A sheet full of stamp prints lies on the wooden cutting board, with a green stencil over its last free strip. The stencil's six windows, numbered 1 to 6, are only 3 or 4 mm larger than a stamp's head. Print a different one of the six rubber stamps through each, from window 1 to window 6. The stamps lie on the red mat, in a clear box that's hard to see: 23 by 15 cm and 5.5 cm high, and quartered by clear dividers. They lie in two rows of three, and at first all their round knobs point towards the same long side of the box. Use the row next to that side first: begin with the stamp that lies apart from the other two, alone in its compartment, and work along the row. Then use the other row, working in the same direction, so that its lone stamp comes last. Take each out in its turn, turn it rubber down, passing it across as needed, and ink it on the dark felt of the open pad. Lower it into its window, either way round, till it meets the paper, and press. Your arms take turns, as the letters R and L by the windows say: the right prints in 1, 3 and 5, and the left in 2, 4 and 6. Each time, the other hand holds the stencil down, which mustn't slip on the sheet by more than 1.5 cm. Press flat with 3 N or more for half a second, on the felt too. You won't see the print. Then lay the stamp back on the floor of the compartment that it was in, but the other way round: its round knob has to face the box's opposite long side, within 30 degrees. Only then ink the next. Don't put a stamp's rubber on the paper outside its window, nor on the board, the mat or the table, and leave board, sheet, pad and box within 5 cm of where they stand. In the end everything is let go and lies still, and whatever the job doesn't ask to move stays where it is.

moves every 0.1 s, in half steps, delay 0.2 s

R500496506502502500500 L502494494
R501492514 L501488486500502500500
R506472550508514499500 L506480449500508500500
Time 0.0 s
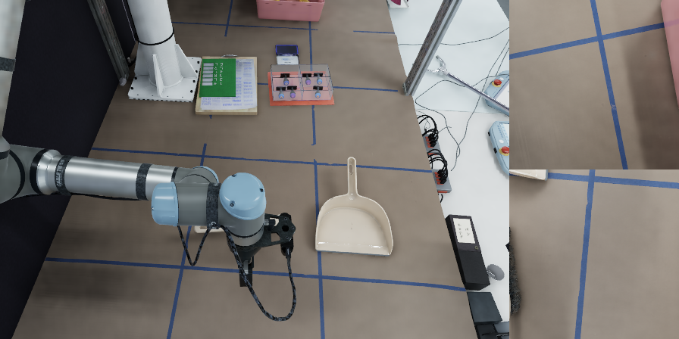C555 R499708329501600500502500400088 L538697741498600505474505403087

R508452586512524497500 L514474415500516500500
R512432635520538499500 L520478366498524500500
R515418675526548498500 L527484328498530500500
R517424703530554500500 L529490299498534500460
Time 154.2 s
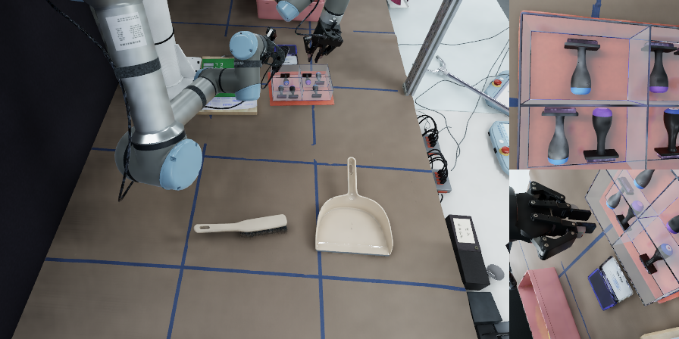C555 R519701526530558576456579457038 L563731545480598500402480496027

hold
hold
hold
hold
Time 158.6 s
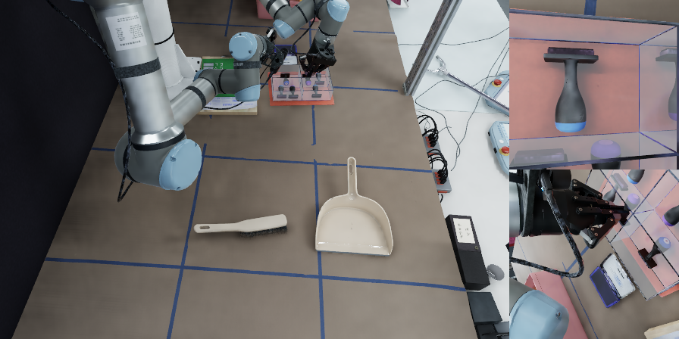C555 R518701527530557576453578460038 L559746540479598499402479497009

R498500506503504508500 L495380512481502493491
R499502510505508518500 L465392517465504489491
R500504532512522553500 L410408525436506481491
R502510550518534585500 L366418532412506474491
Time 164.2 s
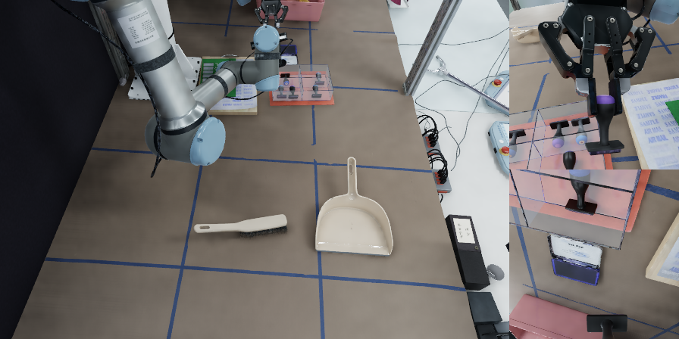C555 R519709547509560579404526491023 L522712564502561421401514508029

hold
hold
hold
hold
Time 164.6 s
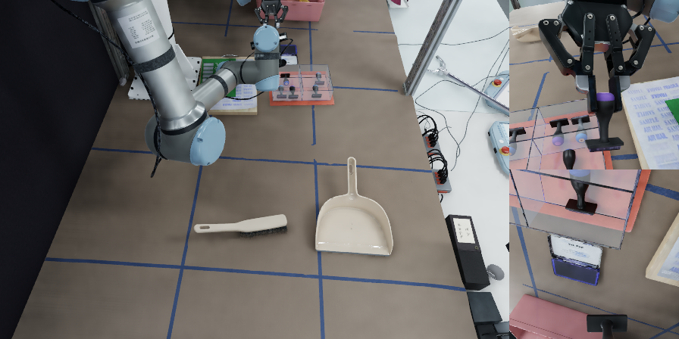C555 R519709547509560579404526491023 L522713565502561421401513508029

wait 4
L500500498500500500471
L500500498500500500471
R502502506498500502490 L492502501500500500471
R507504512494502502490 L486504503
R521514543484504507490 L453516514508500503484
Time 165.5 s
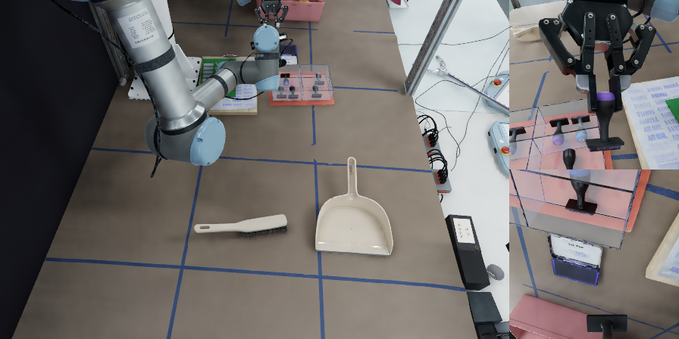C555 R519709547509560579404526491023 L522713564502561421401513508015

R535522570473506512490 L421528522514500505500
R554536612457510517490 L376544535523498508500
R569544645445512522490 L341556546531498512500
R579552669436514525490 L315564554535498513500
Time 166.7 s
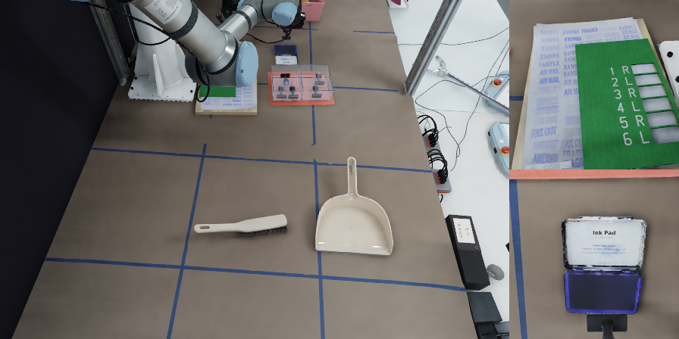C555 R540725589501594535400502498023 L478728577496581442400501508000

R501562510 L490506505
R500542506 L494504504
R498526504 L496502502
R498514502
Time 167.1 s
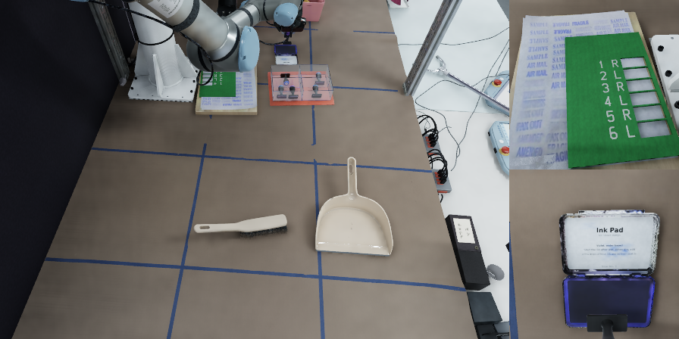C555 R541734591500595532400501499023 L475728577495582443400500508000

R498508502
R498504502
hold
hold
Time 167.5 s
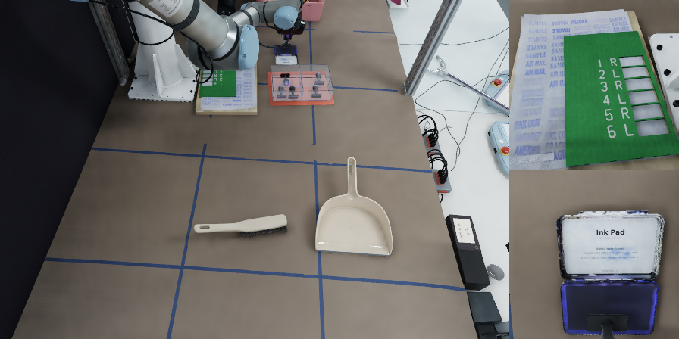C555 R541736591500595531400501499023 L475729578495582443400499508000

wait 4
R498502500
R496506500
R496518500
R496532500
R498536498
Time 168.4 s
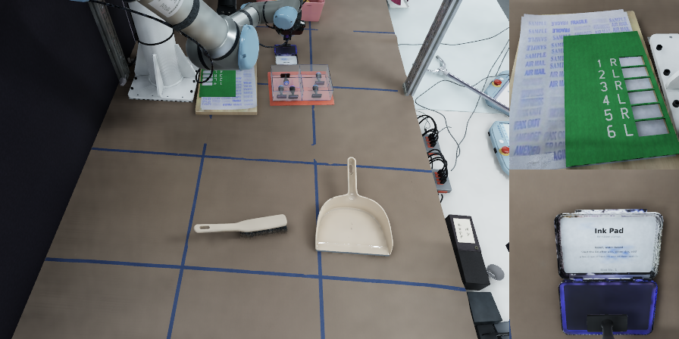C555 R540736592500595532400501499023 L475729578495582443400499508000

R498534498
R498526496
R497518492
R495516490
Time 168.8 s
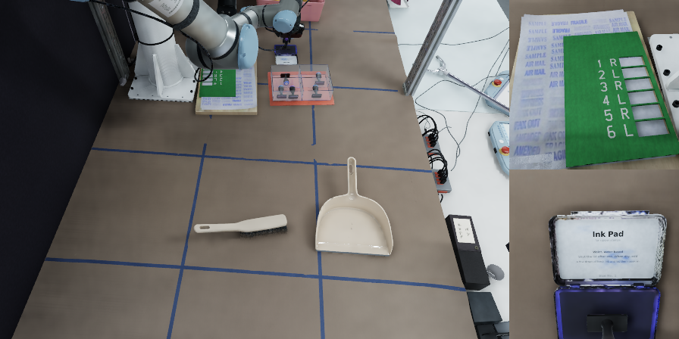C555 R540739592500595532400501499023 L475728578495582443400499508000

R495514488
R495514488
R495514488
R497514488
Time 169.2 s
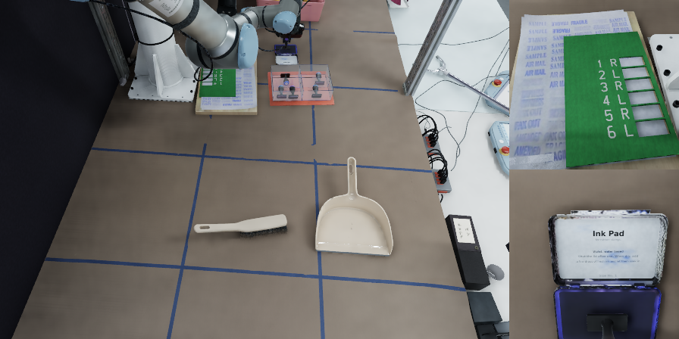C555 R540740592501595533400501499023 L475728578495582443400499508000

R497514488
R497514488
R497514488
R497514488
R497514488
R497514488
R497514488
R497514488
R497508488
R497500488
R497474488
R497450488
R498438476 L499508492
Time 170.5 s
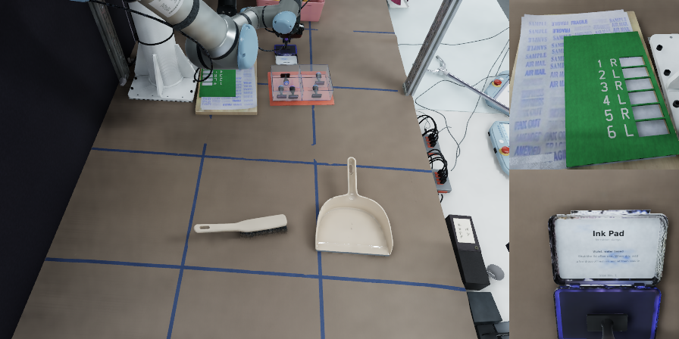C555 R540739592501595532400501499023 L475728578495582443400499508000

R501430462 L499514482
R498448416 L496538448
R491466376 L494562418
R466482336 L493572410
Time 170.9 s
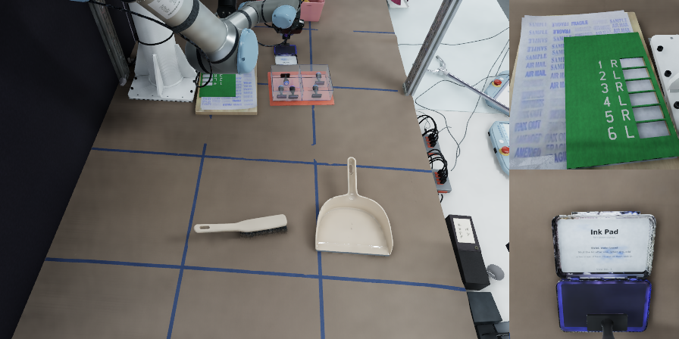C555 R539732589500595532400501499023 L475729576495582442400500508000

R440490306 L492574412
R391496303 L493570436
R349496307 L495566458
R312496347 L496556476
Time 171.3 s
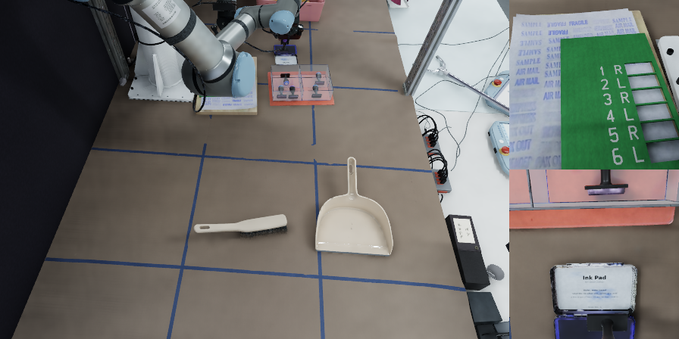C555 R534730570500595532400501499023 L474737566495582443400500508000

R285498388 L497548488
R274498432 L498536496
R271498465 L498526500
R270498487 L498516502
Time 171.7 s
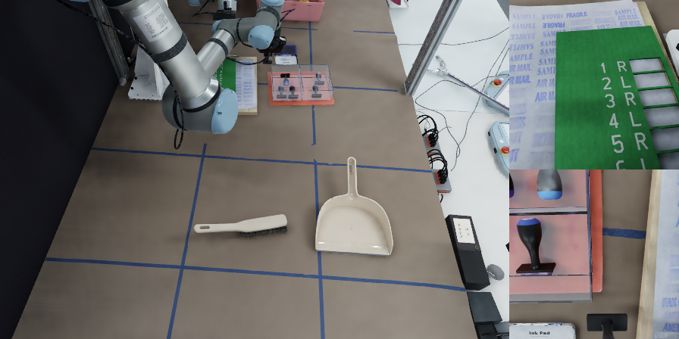C555 R512730554500595532400501499023 L474744563495582443400500508000

R269498501 L498510502
R274498507 L498506502
R278498508 L498506502
R308500508 L498506502
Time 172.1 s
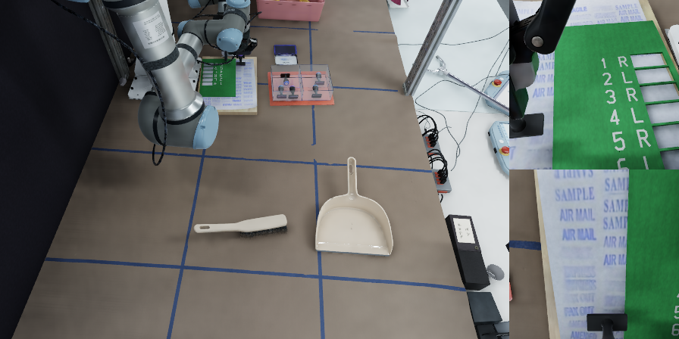C555 R484730553500595532400501499023 L474745563495582442400500508000

R336502506 L498506502
R386514504 L498506502
R426524501 L498506502
R458526499 L498506502
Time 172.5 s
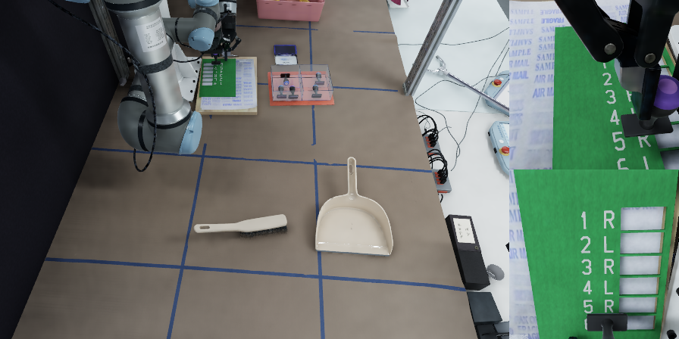C555 R461730554500595532400501499023 L474745563495581442400500508000

R480526497 L498506502
R490520497 L498506502
R496514496 L498506502
R500510496 L498506502
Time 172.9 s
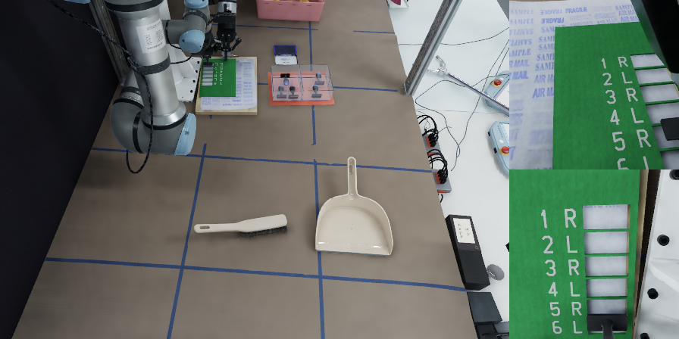C555 R456733555500595532400501499023 L474745563495581442400500508000

R500506496 L498506502
R500504496 L498506502
R500504496 L498506502
L498506502
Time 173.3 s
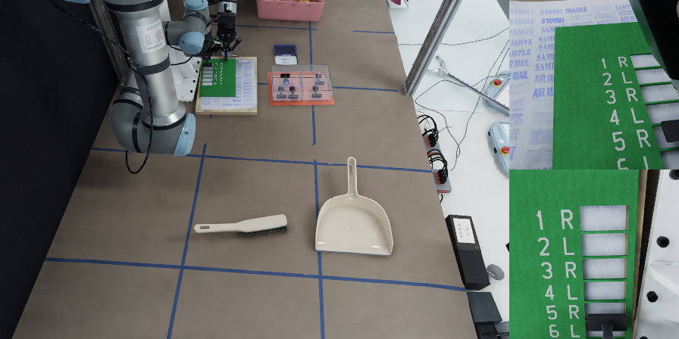C555 R456734554500595532400501499023 L474745563495581442400500508000

L498506502
L498506502
L498506502
L498506502
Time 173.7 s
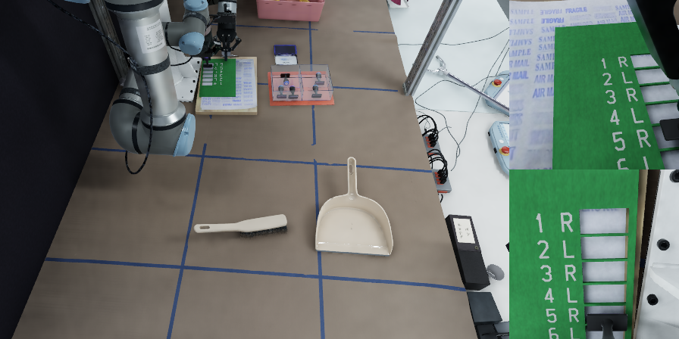C555 R456734554500595532400501499023 L474745563495581442400500508000

L498506502
L498506502
R500498502504498500490 L498506502
R502498502508498501490 L498506502
R502498502512498501490 L498506502
R502498502514498501490 L498506502
R504500500510500501490 L498506502
R502500500508500499490 L498506502
L498506502
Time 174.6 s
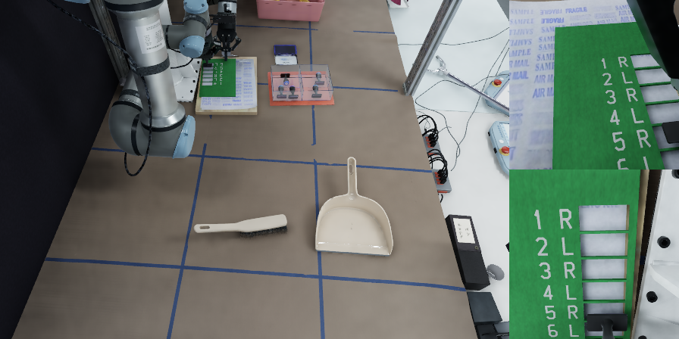C555 R456734554500593536400500498023 L474745563495581442400500508000

L498506502
L498506502
L498506502
L498506502
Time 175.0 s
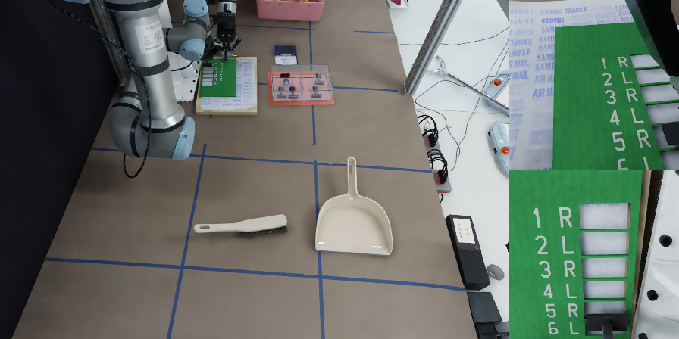C555 R456734554500592538400501498023 L474745563495581442400500508000

L498506502
L498506502
L498506502
L498506502
L498506502
L498506502
R500498498 L498506502
R500498498 L498506502
R500500498 L498506502
R500502496 L498506502
R500506496 L498506502
R500510498 L498506502
R500512500 L498506502
R500514500 L498506502
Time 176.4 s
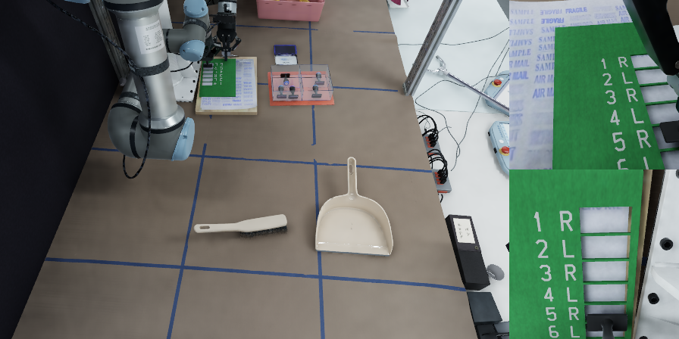C555 R456734554500592538400501498023 L474745563495581442400500508000

R500512500 L498506502
R500510500 L498506502
R500506500 L498506502
R500504500 L498506502
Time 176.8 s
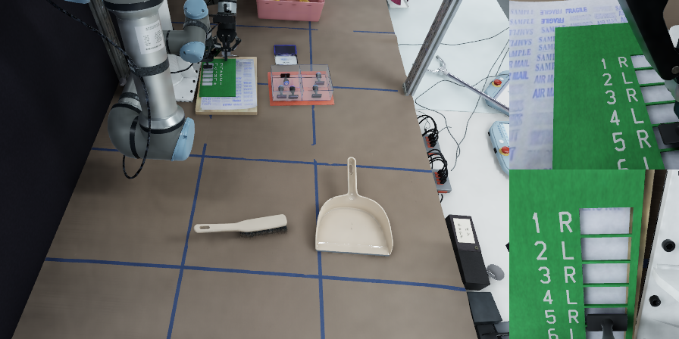C555 R456735554500592538400501498023 L474745563495581442400500508000

L498506502
L498506502
L498506502
L498506502
L498506502
L498506502
L498506502
L498506502
L498506502
L498506502
L498506504
R500500500496500500490 L498506504
R500502502492500501490 L498506504
R500506502490500501490 L498506502
R500510502490500501490 L498506502
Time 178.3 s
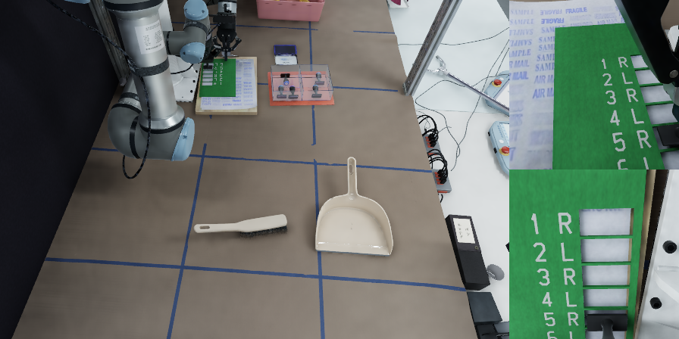C555 R456736554500593538400501498023 L474745563495581442400500508000

R500510500492500501490 L498506502
R500510498 L498506502
R500510496 L498506504
R500510494 L498506504
